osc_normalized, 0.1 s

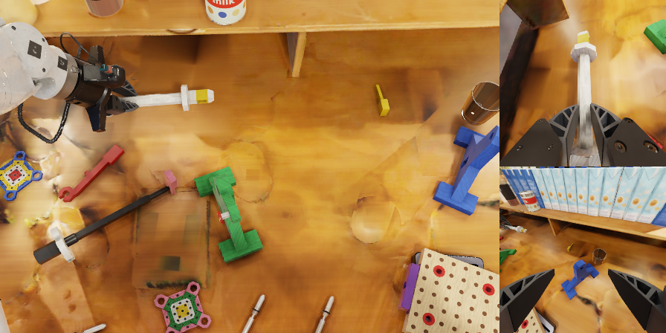R 357 -416 238, 74 31 -60, 37 -93 -3, 89. L 569 243 55, 26 -47 -85, -96 -5 -26, 21. Camera 94 39 784, 42 -1 -91, -4 -100 0

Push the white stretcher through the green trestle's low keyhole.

[0.000, 0.000, 0.000, 0.000, 0.000, 0.000, -0.99, -0.002, 0.008, -0.002, 0.012, -0.012, -0.014, 1.00]
